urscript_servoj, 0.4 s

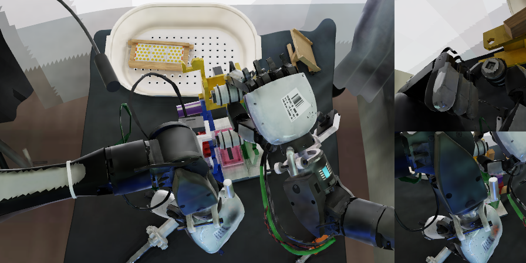R joints -37 -69 53 19 71 -92, 475 0 191, 43 72 -53, -61 -20 -77, 29, tips 14 101 80, 16 46 85, 20 76 14, 36 76 4, 53 77 -6. L joints 5 -80 52 -17 74 117, 296 89 93, -30 69 -66, -26 -73 -64, 32, tips 43 -99 62, 39 -41 65, 22 -65 6, 36 -66 -10, 51 -64 -22. Camera 148 15 843, 36 5 -93, 8 -100 -2
servoj([-0.6454, -1.1977, 0.9306, 0.3310, 1.2375, -1.6118]) # right
rq_move(175) # right
set_thumb([0.014, 0.101, 0.080]) # right
set_index([0.016, 0.046, 0.085]) # right
set_middle([0.020, 0.076, 0.014]) # right
set_ring([0.036, 0.076, 0.004]) # right
set_little([0.053, 0.077, -0.006]) # right
servoj([0.0935, -1.4010, 0.9076, -0.2931, 1.2848, 2.0478]) # left
rq_move(169) # left
set_thumb([0.043, -0.099, 0.062]) # left
set_index([0.039, -0.041, 0.065]) # left
set_middle([0.022, -0.065, 0.006]) # left
set_ring([0.036, -0.066, -0.010]) # left
set_little([0.051, -0.064, -0.022]) # left

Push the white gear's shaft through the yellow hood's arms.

rq_move(255) # right
servoj([0.1243, -1.4585, 0.8409, -0.2235, 1.3206, 2.1187]) # left
rq_move(158) # left
set_index([0.038, -0.042, 0.064]) # left
